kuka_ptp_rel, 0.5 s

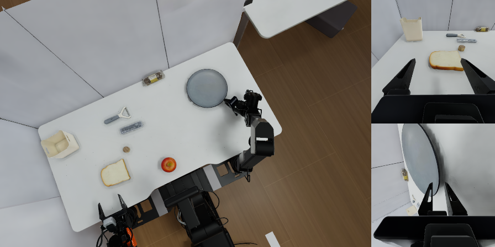R joints -29 100 -33 -16 38 51, 335 -398 40, 72 29 -63, -57 -26 -78, 24. L joints -1 0 0 3 1 0, 124 331 104, 100 -1 -8, -1 -100 1, 94. Camera 92 -62 1252, 18 -7 -98, -42 -91 -1

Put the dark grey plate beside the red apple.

R: PTP_REL {A1 2.81, A2 3.81, A3 0.95, A4 -6.48, A5 -1.58, A6 2.95}
R: GRIP(0.0)
